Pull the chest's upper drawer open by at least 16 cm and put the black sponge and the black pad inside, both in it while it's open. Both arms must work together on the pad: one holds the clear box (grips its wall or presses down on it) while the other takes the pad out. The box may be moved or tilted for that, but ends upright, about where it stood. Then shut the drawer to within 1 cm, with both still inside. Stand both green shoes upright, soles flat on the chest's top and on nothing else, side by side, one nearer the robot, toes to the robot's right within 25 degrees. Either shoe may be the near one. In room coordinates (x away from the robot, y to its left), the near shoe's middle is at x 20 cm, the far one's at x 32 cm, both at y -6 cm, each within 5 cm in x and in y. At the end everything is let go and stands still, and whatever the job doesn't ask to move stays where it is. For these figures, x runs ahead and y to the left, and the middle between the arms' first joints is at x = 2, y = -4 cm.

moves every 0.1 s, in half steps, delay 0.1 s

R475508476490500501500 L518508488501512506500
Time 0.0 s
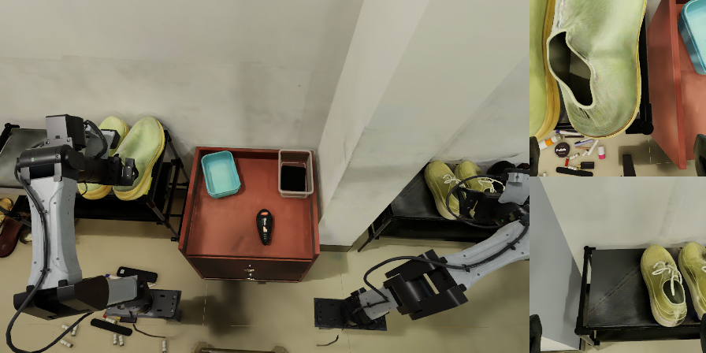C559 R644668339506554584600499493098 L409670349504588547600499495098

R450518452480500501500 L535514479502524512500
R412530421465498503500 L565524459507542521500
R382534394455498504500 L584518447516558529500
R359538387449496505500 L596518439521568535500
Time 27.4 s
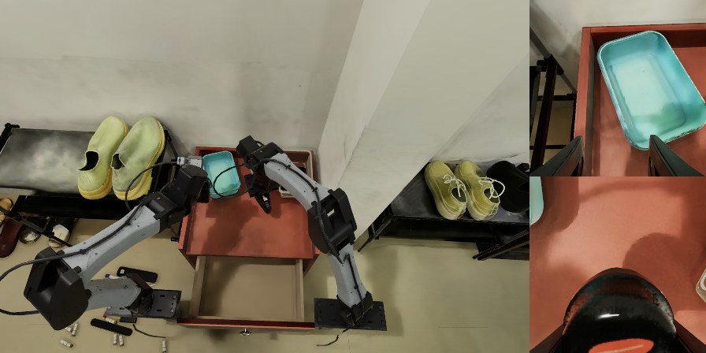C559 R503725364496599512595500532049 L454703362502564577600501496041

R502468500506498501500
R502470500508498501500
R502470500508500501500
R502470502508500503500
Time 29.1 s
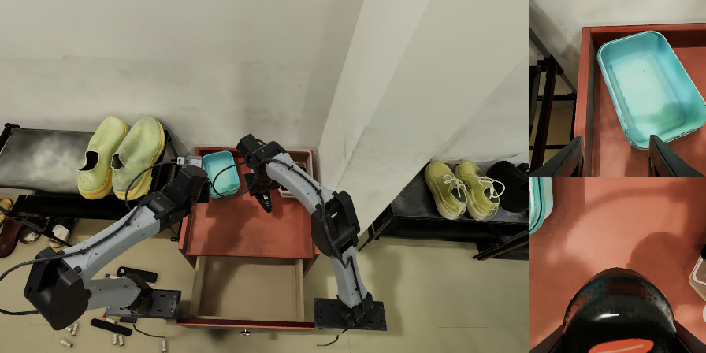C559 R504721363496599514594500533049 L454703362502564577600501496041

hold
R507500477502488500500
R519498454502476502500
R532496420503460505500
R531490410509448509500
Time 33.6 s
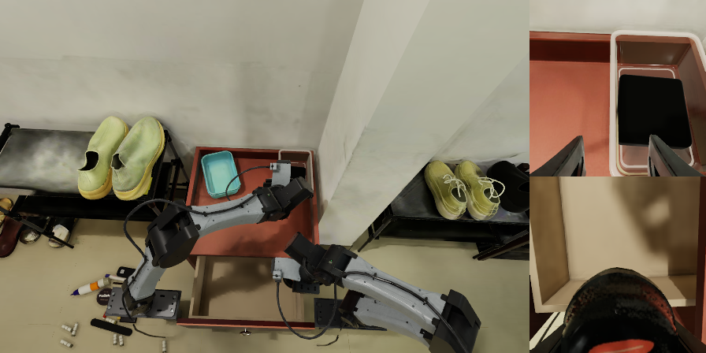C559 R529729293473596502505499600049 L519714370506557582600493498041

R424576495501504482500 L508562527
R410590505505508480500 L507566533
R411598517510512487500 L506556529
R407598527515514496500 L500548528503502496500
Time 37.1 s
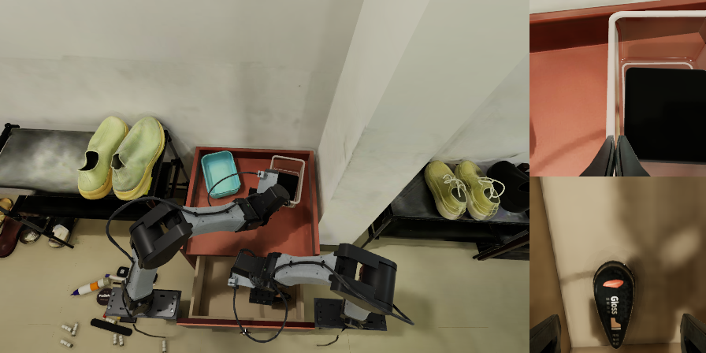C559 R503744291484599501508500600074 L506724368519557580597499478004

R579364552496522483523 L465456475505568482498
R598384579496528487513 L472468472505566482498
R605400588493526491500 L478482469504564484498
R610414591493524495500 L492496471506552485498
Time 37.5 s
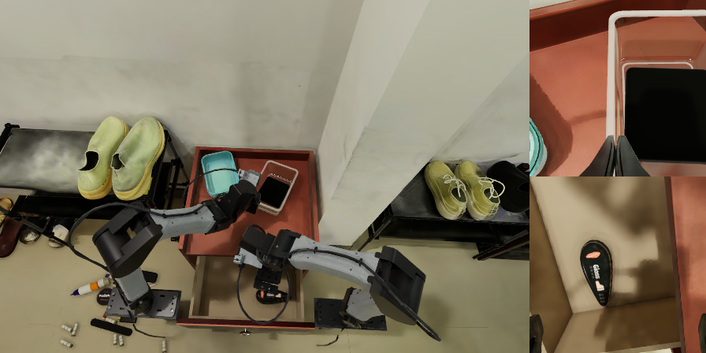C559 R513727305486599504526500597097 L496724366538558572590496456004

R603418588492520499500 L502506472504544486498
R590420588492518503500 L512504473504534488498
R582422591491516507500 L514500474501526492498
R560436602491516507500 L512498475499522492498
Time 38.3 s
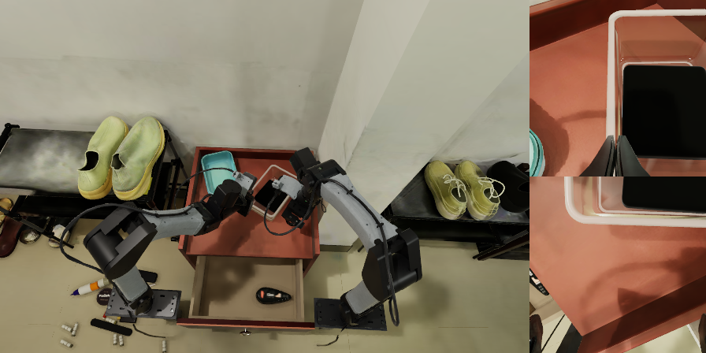C559 R530712346483598505554505584097 L496725365549555567583494444004

R457504613489520506500 L500498484501512494498
R459514589489520506500 L500496484501512494498
R466520566489518505500 L500498484501512494498
R473528536490514503500 L500496484501512494498
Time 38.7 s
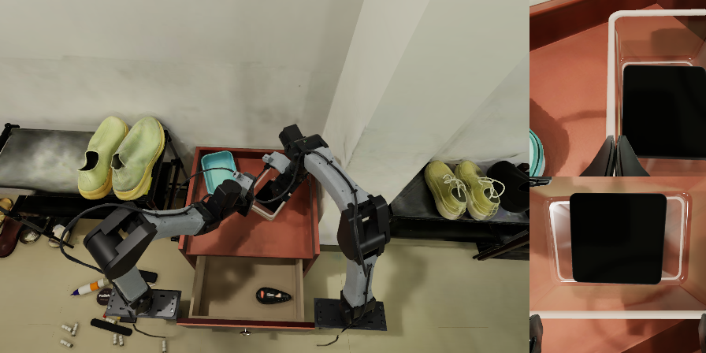C559 R522717364480598505559508580097 L496725365549555567583494444004

R470530526492510503500 L500496484501512494498
R482518512493508503500 L500496484499512494498
R485504506495504503500 L500498484499512494498
R489490505 L503496482499512494498
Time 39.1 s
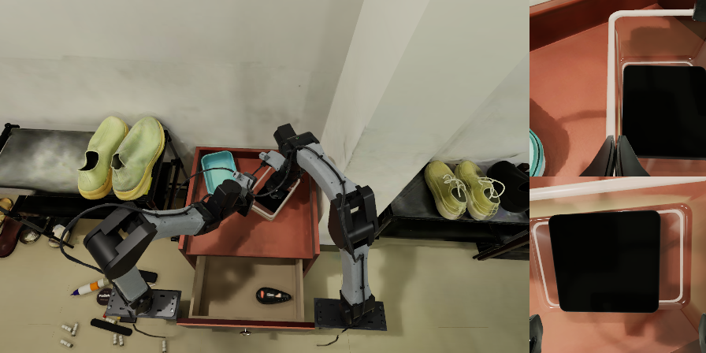C559 R520722367481598502562511577097 L496725365549555567583494444004

R491488507 L503496482499512494498
R491490505 L501498482499512494498
R493492503 L500496484499512494498
R493492503 L500496484499512494498
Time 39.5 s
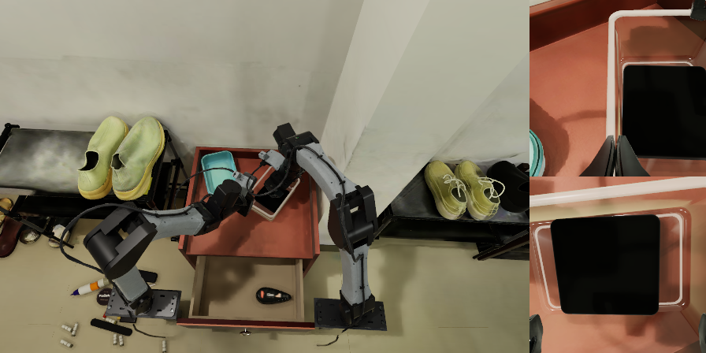C559 R520721367481598502562510577097 L496725365549555567583494444004

R493492503 L503498482499512494498
R493492503 L503498482499512494498
R493492503 L503498482499512494498
R493492503 L500496484499512494498
R493492503 L500496484499512494498
R493492503 L500496484499510494498
R494494501 L500496484499510494498
L500496486499510494498
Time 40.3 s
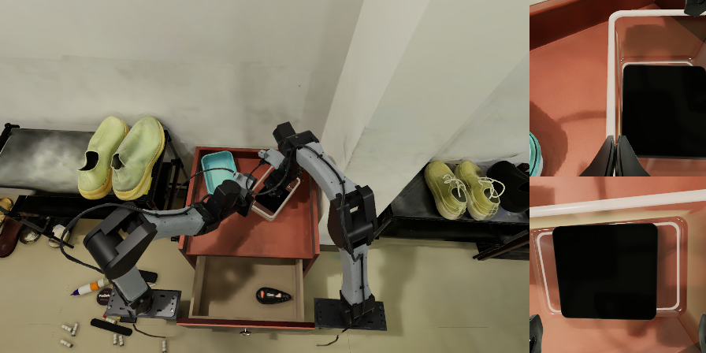C559 R519720368479598504563511577097 L496725364551555567582494443004

R501502494 L500496486499510496498
R503502494 L500496486499508496498
R503502494 L500496488501508496498
R503502494 L500496488501508496498
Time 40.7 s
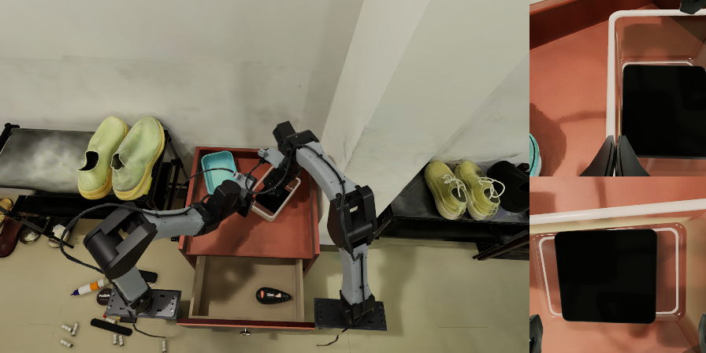C559 R518720369479598503563511577097 L496725364551555566582493443004

R503500494 L498496488501508496498
R503500494 L498496488499508496498
R503500494 L500496488499508496497
R503500494 L500496488499508496497
R503500494 L500494488499508496497
R503500494 L500496488499508496497
R503502492 L500496488499508496497
R503502492 L500496488499508496497
R503502494 L500496488499508496497
R503502494 L500496488499508496497
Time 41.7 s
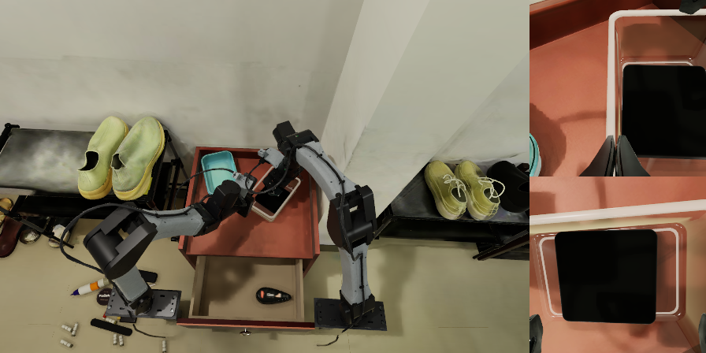C559 R518720368479598503563511577097 L496725364551555566581493442004

R503502494 L498496488501508496497
R503502494 L499496490500506498497
R503502494 L501494496
R503502494 L500494498
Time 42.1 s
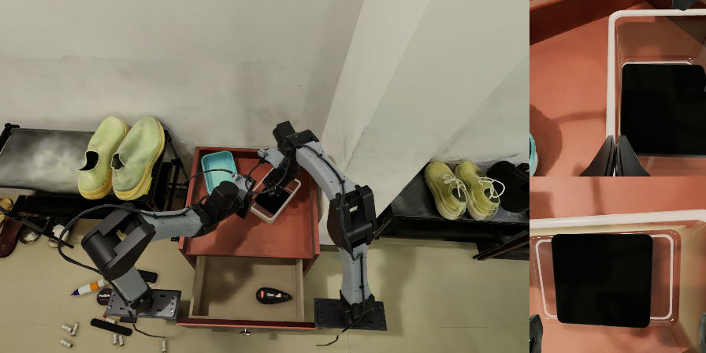C559 R518720368479598503563511577097 L496725363554554564580492440004

R503500496 L500494500
R503500496 L500494500
R491522491 L500494500
R482544485 L500494500
R480560485 L500494500
R486566488 L500494500
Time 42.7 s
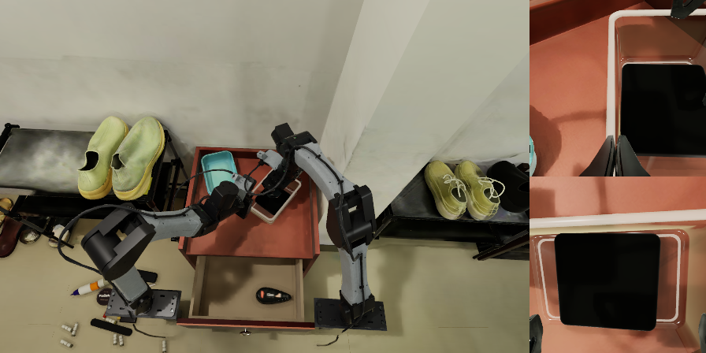C559 R517724365480598500562513577097 L496725363554555564579492440004

R488552500 L500494500
R492546503506500501500 L498494502
R490542501506500501500 L498494502
R488540496 L498496502
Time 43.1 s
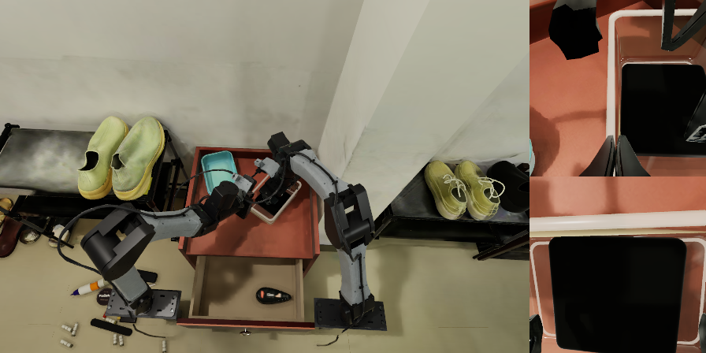C559 R516730364480598500562513577097 L496725362555555563579492439004

R492530499 L497496504
R494526499 L497496504
R496526499 L497496504
R497530495 L497496504
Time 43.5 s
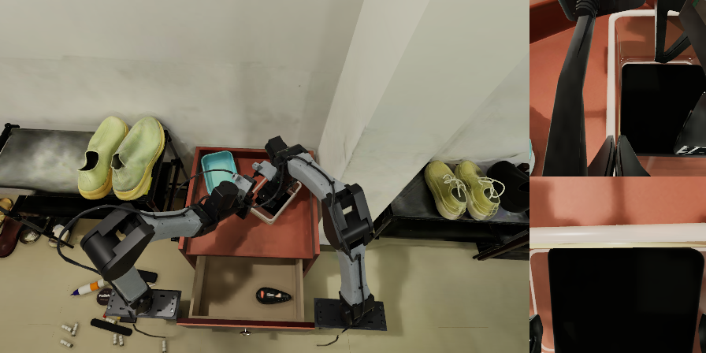C559 R514733363480598500562513577097 L496725362555555563579492439004

R497524495 L497496504
R498526498509500493500 L499496504
R500528498516500490500 L499496504
R502524500516500490500 L499496504
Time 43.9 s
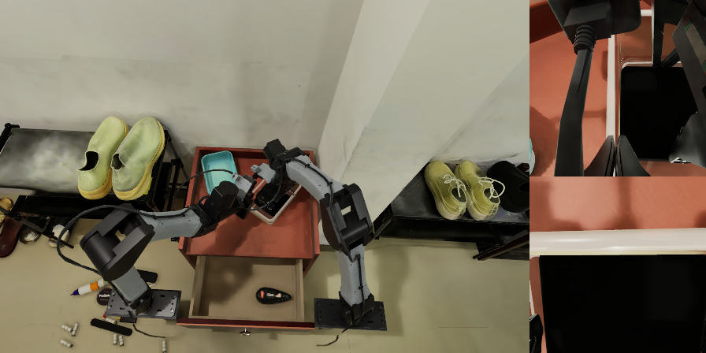C559 R513736362480598501562512577097 L496725362555555563579492439004

R507512505515502492460 L499496504
R508496515515502496460 L499496504
R510494516513502496460 L499496504
R512494514513502496460 L499496504
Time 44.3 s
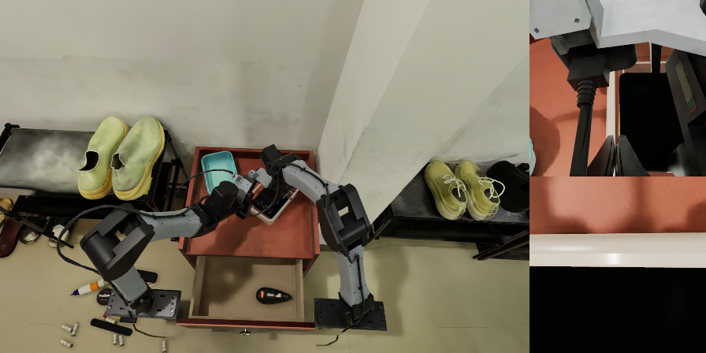C559 R512739361482598501562510578090 L496725362555555563579492439004

R510494514513502496460 L499496504
R510494512511502495490 L499496504
R510494512511502495490 L499496504
R510494512511502495490 L500496502
R510494512511502495490 L502496502
R510494512510502497490 L502496502
R509494509510502497490 L502496500
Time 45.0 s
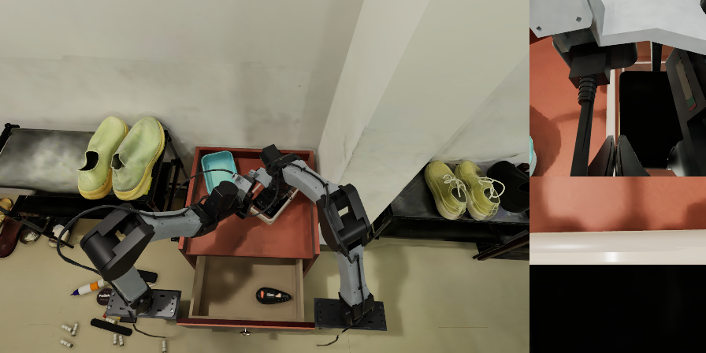C559 R512739361483598502562509578090 L496725362555555563579492439004

R507492507508502497490 L502496500
R507492507508500497490 L502496500
R507492507506500499490 L502496500
R507492507506500499490 L502496500
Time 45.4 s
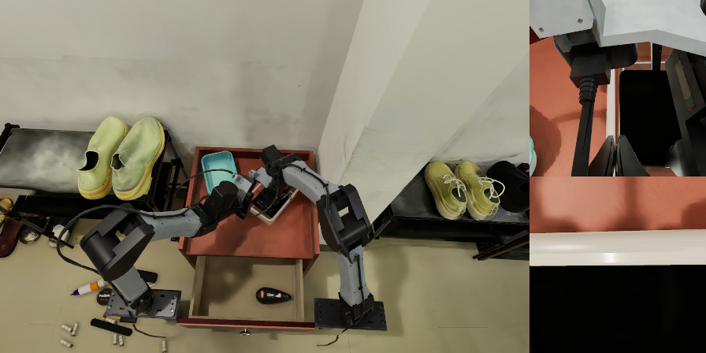C559 R513739361483598503563508578090 L496725362555555563579492439004

R507492507506500499490 L502496500
R507492507506500499490 L502496500
R507492507506500499490 L502496500
R507492505506500499490 L502496500
R507492507506500499490
R505494505
R503494505
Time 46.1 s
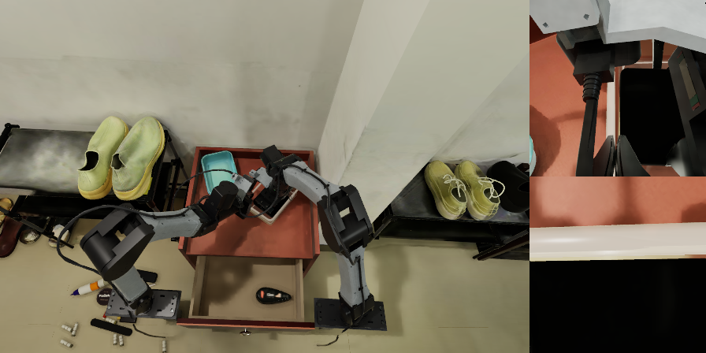C559 R513739362483598505563507578090 L496725362555555563579492439004

R503494505
R503494505
R503494505
R503494505
R502496502
R500496502
hold
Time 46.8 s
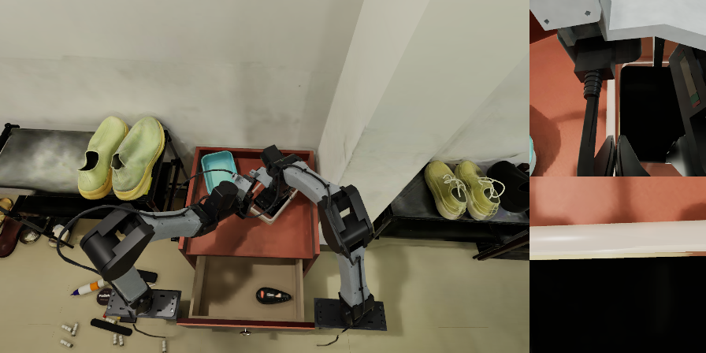C559 R513738362484598506563506578090 L496725362555555563579492439004

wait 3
R502476500
R504454503
R506434503
R507418505
R512400504 L500506502
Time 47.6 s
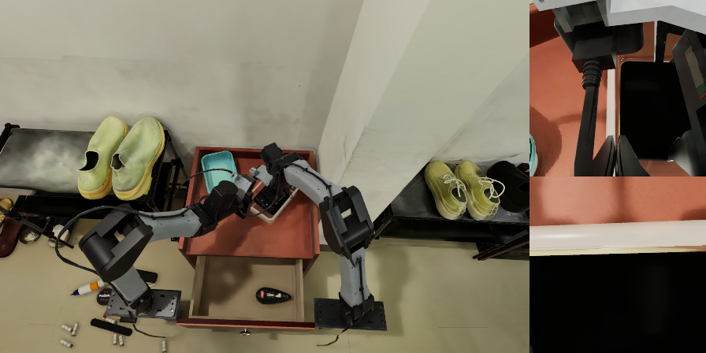C559 R513733363484598508563504578090 L496724362555554564579492440004

R516390500 L500506500
R528390490 L502506500
R540394477 L502506500
R571426442492498499490 L502506500
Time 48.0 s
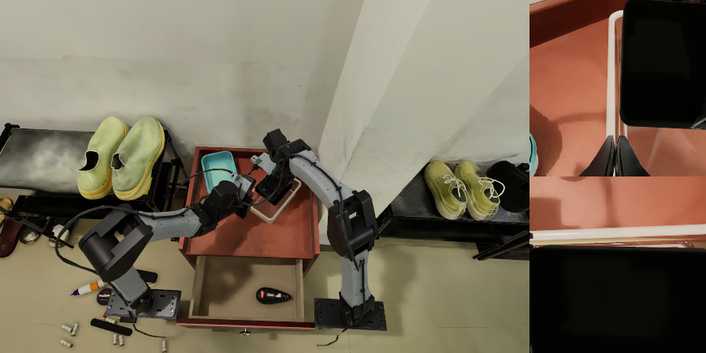C559 R516718365483598511563502578090 L496724362555554564579492440004

R597452413490496499490 L502506500
R585484373488486498490 L502506500
R557502357488474498490 L502506500
R507516352490462499490 L502504500
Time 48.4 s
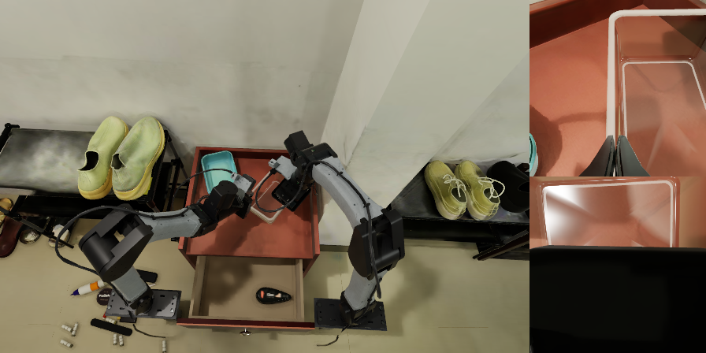C559 R531711350484598510561502579090 L496724362555554564579492440004

R468522354492452501490 L502506500
R448524355493448503490 L502506500
R445524361495448505490 L502506500
R447526363495452507490 L500506500
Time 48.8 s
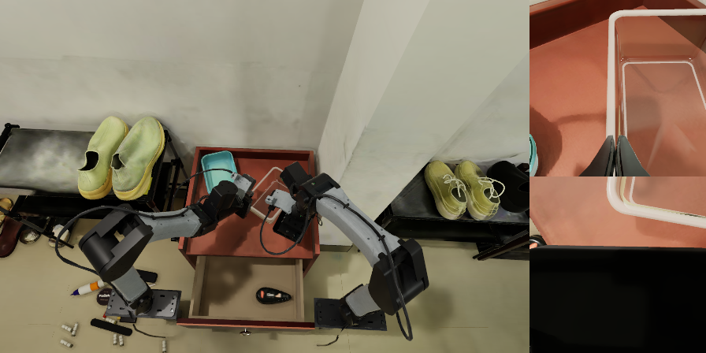C559 R527715325485599503539503592090 L496724363555554564579492440004

R445526365495454507490 L500506500
R436540372493458505490 L500506498
R427552378493464505490 L500506498
R417574403491476505490 L502506498
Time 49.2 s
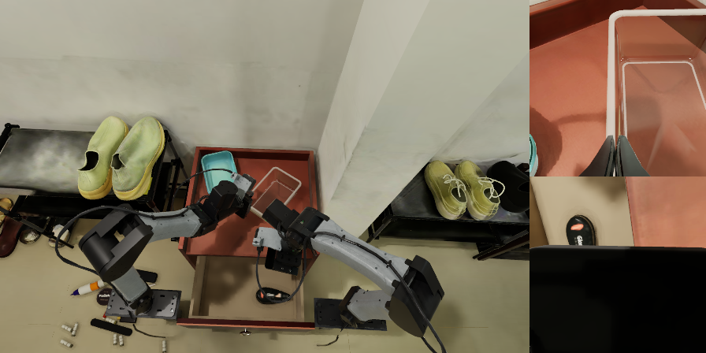C559 R519720306484599499514503599090 L496724363555554564579492440004

R408588422493484505490 L500506500
R399606455493496503490 L500506500
R393618470493500503490 L500506500
R393624489495506505490 L502506498
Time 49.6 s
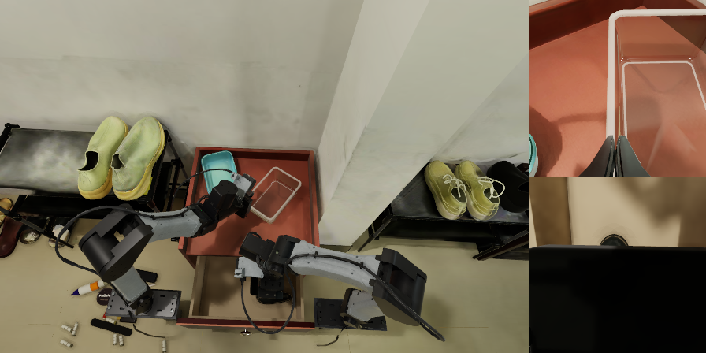C559 R507733293485599495500505600090 L496724363555554564579492440004

R390624494497506508490 L502506498
R391626496497506508490 L506502499500488500497
R387624500499506508490 L508498499500474502497
R388622504501506510490 L516496502502460502497
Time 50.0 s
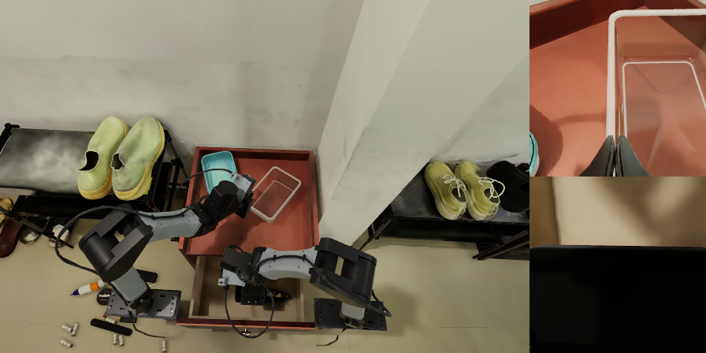C559 R494757291488599493501507600090 L496724362552553566582492443004

R398622506500506512490 L525496508501450504497
R431610504499504510490 L527502522501442506497
R457596502499504508490 L522516531497436510497
R470578498497502506490 L514530532494432513497
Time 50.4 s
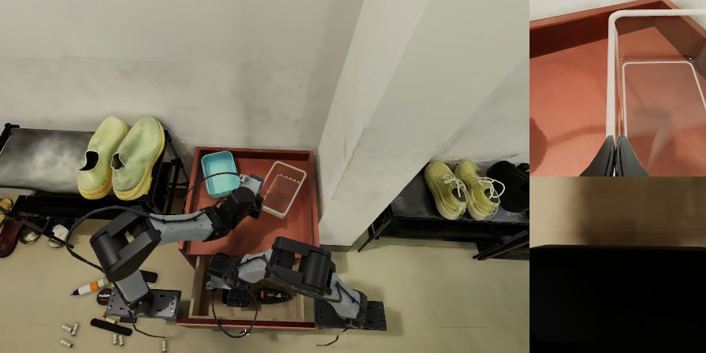C559 R484774292485599495502506600090 L505720364539550577591491460004

R474568498497502506490 L510534530494432515497
R480550495 L507536533493440517497
R485534494 L505538537493450519497
R487522494496502501514 L501540538491460519497
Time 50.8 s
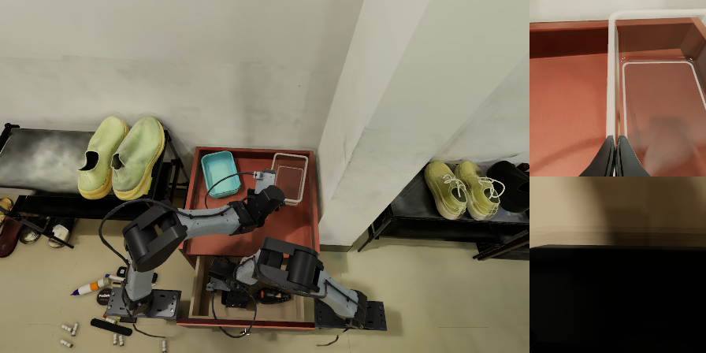C559 R482780293483598495502505600090 L512721370518551584598490486004

R489522492496502499508 L499544536491468521497
R493522491496502497508 L494546529489476521497
R495522491 L488548527489482521497
R497498492494502497500 L480542513491486521497
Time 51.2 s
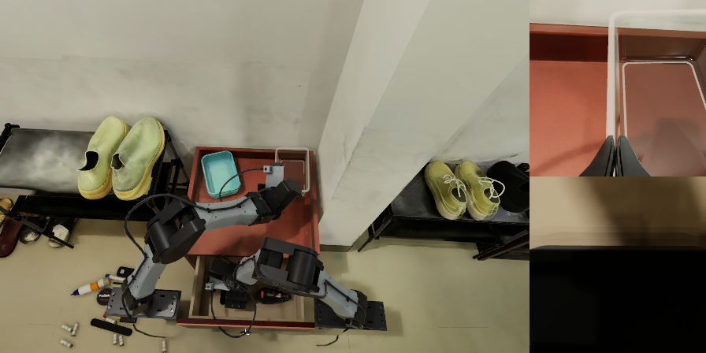C559 R481780293481598496502505600097 L517724375509554584599490495004

R495474491494502497500 L475536508493488519497
R503446490494502497500 L473532508495490518540
R507420491 L473530508496490516540
R524390489 L473528508498492516539
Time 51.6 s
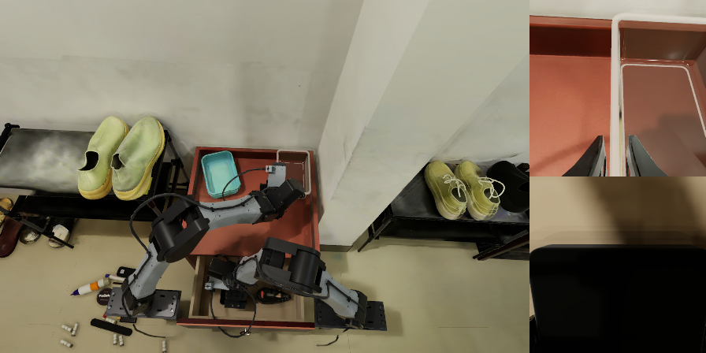C559 R480773294479598496502504600097 L517725376508555583600491497041

R548382487493502493500 L475528506497492518515
R573382482492502487500 L475528506497492518508
R582384479490500482500 L475528506495492518500
R586388476493500481500 L475498503495492518500
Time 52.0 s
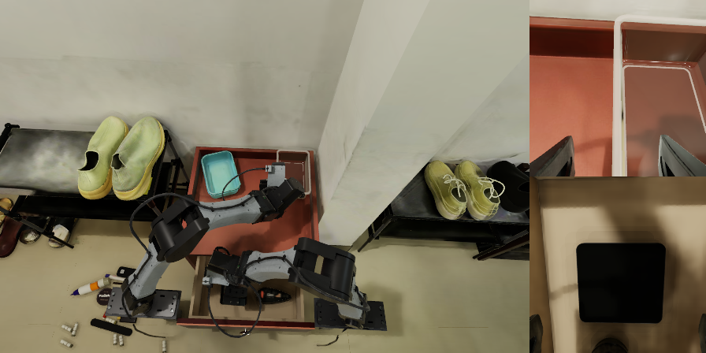C559 R482751293474596498502503600097 L517725376507555583600491497054

R587390472495500479500 L474466498495492518500
R579410445509502477460 L473434494495494518500
R566426421524504475460 L469408488495494518500
R545458399536506475460 L462382482496494516500
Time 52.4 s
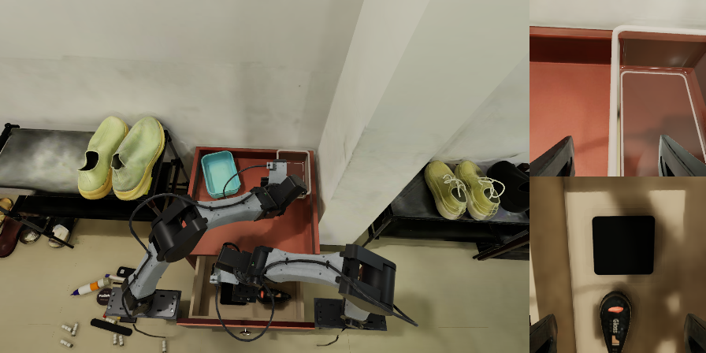C559 R491733287476597503501497600059 L517719376506556583600493498054

R532482402542512476460 L458364480498494514500
R522494418549518481460 L431370476494496515540
R513494427555522486470 L403386470487498518540
R510502429557524484485 L378404462480500523526
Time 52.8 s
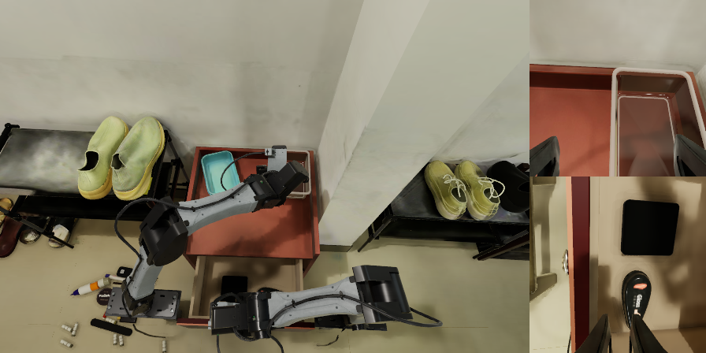C559 R493730267482596523497476597000 L514698374507555583600490498092

R512504431559524484500 L366414464476502523506
R514532445559524486500 L358424463475504523500
R520558458556522488500 L356434459473508522500
R525596496544520488500 L355446453471512522500
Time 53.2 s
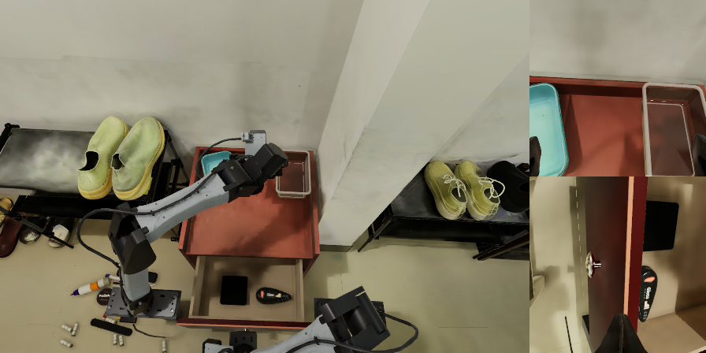C559 R492735252487588545500454589000 L496680372506559580599490500097

R521618521532516490500 L356458451471514522500
R514610532521512497500 L354470449471516520500
R508606531514508498500 L356482447471516520500
R504574525510506499500 L356492447471518516500
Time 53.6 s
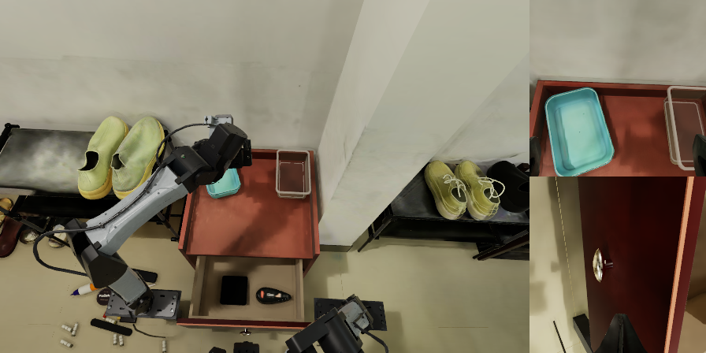C559 R494749253492583554501445584000 L478668370509562578599489498097

R501546518508506499500 L360498446472520514500
R506524517508504497500 L360502446472522510500
R510520518509504495500 L367502444473524506500
R513518520509504493500 L371510445473524506500
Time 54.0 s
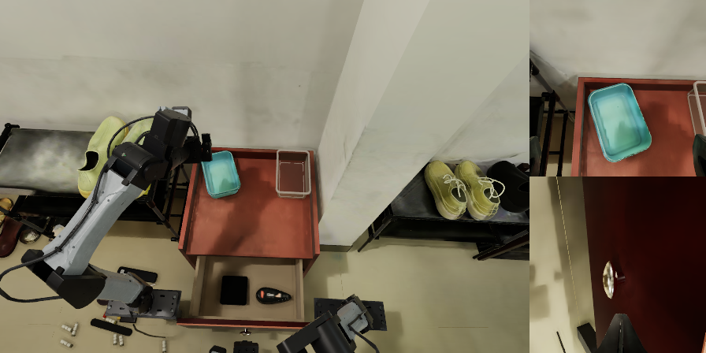C559 R493754253490584554504446584000 L450659366511566575599487496097

R515518520511504492500 L376516446473524504500
R517518521512504490500 L382526449471524504500
R519518521512504490500 L386526451473522502500
R519518521512504490500 L391526454476520501500
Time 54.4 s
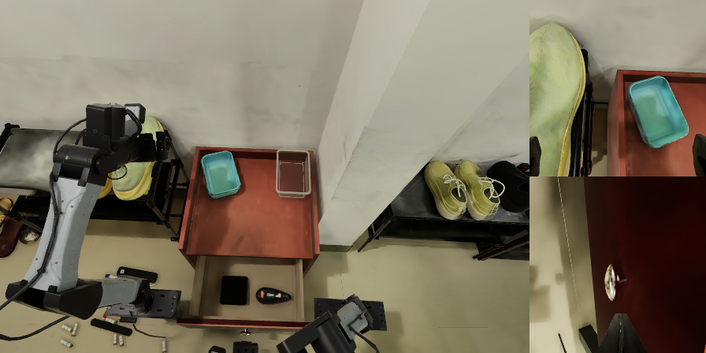C559 R493754253489584554504446584000 L425659364510571570599487499097

R519518521512504490500 L395520457478518499500
R519518521512504490500 L408528465478518499500
R517518521512504490500 L421544474474518496500
R518514519509504491500 L452566483468520495500
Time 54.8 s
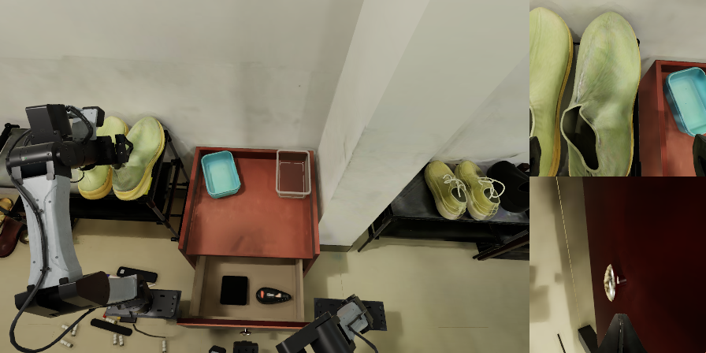C559 R493755253490583555504445584000 L405659361507573568599489501097

R514506516507502493500 L474574486469520493500
R510500512505502495500 L500554484475518492500
R510500512505502495500 L513538480481514491500
R512500512505502495500 L516530476481510491500
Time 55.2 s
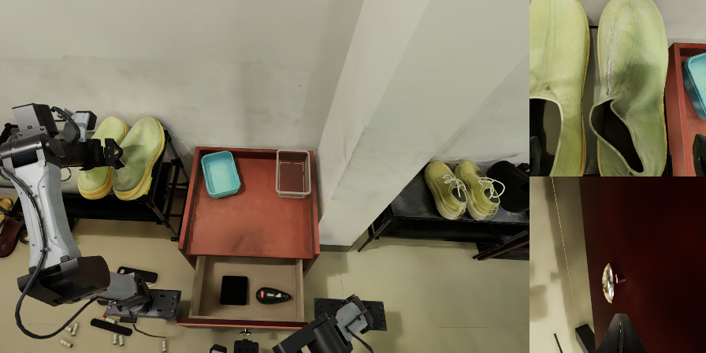C559 R493756254491582556504444583000 L398666362509578562599490497097

R512502512505502495500 L515530478481508489500
R512502512505502495500 L515530478481508489500
R513500510505502495500 L515530478481506489500
R513500510505502495500 L515530478481506489500
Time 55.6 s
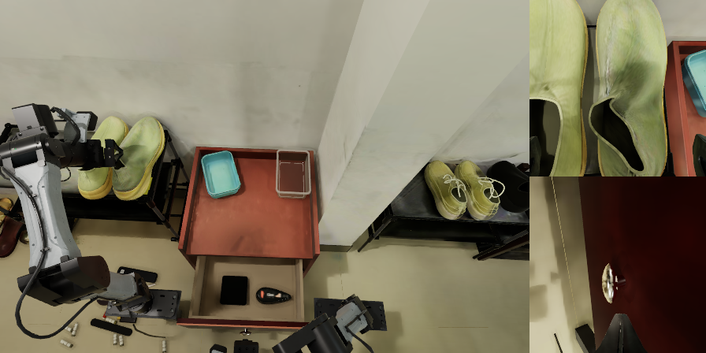C559 R493756254491582556504444583000 L398666362510578561599491496097

R513502510505502495500 L513530478481506489500
R512502512505502493500 L515530478481506489500
R510500512505502493500 L515530478481506489500
R513500510505500493500 L515530480481506489500
R513500510505500493500 L513530480481504489500
R513500510505500493500 L513530480481504489500
R513502510505500493500 L513530480481504489500
R513500510505500493500 L513530480481504489500
R511500510505500493500 L515528480483504490500
R513500510505500493500 L513526480483504490500
R513500510505500493500 L511520481487504492500
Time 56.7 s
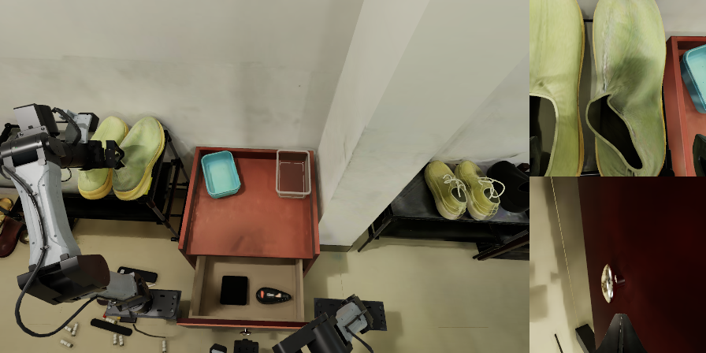C559 R493756254491582556504444583000 L399667361512580559599489495097

R513500510505500493500 L509516483489504492500
R513500510505500493500 L508514485491504495500
R513502510505500493500 L508514487491502495500
R511502508505500495500 L508514487491502495500
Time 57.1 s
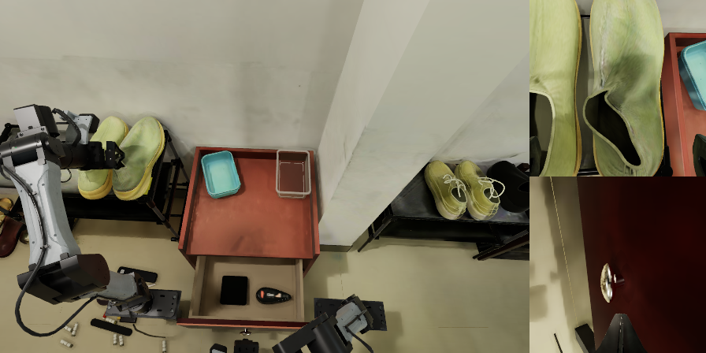C559 R494756254492582556504444583000 L399668361513580558599488495097

R509502507505500495500 L508514487491502495500
R507502505 L508514487491502495500
R507502505 L508514487491502495500
R506502503 L508514487491502495500
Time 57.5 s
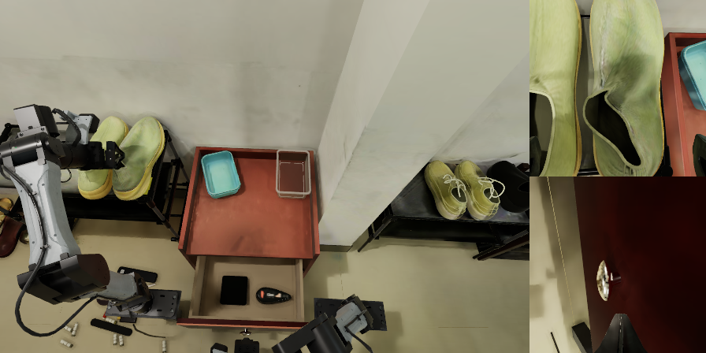C559 R494756255493582557503443582000 L399668360513580558599488495097

R504500503 L508512489493502495500
R504502503 L505510493494502497500
R504502503 L503506494
R504502503 L501504496
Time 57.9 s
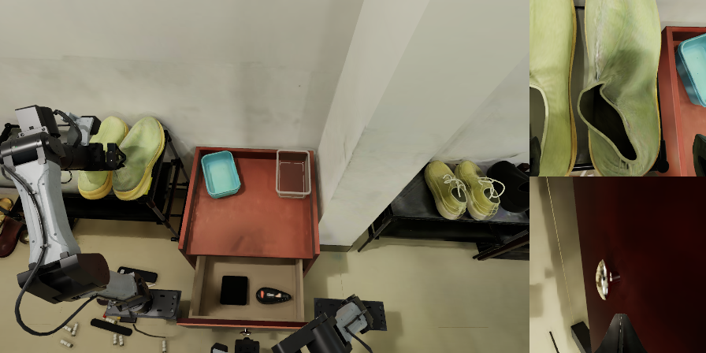C559 R494756255493582557503443582000 L400669359515582556599486494097

R504502503 L501504496
R504502503 L500504498
hold
hold
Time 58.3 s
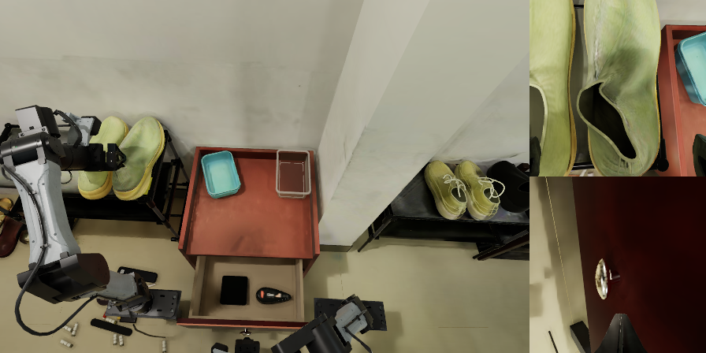C559 R495756255494581558503442581000 L400669359515582555599486494097

hold
hold
hold
R499498522 L504516525490500499500
R500498542 L509530552484502500500
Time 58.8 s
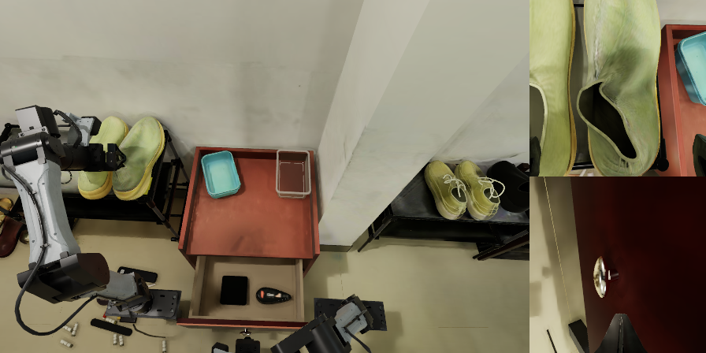C559 R495756256494581558503442581000 L400670359515583554599486494097

R502498571 L512544572476502501500
R495494578495498505500 L515546577473502506500
R483484589494494511500 L513544550473500508500
R484480611499494510500 L508544527474498510500
